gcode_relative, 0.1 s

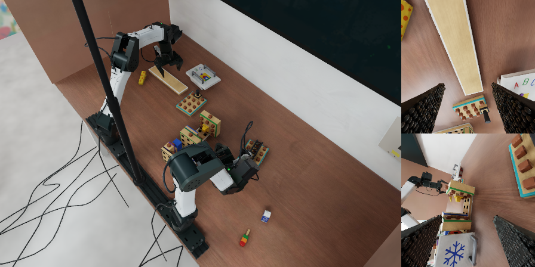R 302 -148 87, 46 82 -33, 17 -45 -87, 90. L 438 388 86, 7 -2 -100, 98 -20 7, 83. Camera -168 -549 1070, 38 44 -81, 76 -65 0

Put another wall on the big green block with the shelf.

T1 G91 G1 X0.0 Y0.0 Z0.0 A0.0 B0.0 C0.0 S90.8
T2 G91 G1 X1.3 Y5.9 Z-3.2 A0.1 B0.7 C2.5 S83.3
